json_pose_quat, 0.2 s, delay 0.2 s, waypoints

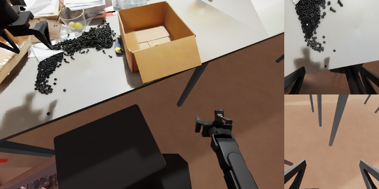R 421 -292 -135, 82 -11 -56, -3 -99 14, 99. L 547 375 181, 0 0 -100, 17 -98 0, 100. Base. Camera 218 24 455, 50 1 -87, 0 -100 -1
{"right": {"position": [0.421, -0.292, -0.135], "rotation": [0.070, 0.883, 0.018, 0.464], "gripper": 0.099}, "left": {"position": [0.547, 0.375, 0.181], "rotation": [0.002, -0.996, -0.087, 0.000], "gripper": 0.100}, "base": [0.000, 0.000, 0.000]}

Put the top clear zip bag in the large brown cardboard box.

{"right": {"position": [0.421, -0.291, -0.135], "rotation": [0.070, 0.886, 0.024, 0.458]}, "left": {"position": [0.548, 0.374, 0.182], "rotation": [0.002, -0.997, -0.081, -0.001], "gripper": 0.099}, "base": [0.018, 0.006, -0.017]}
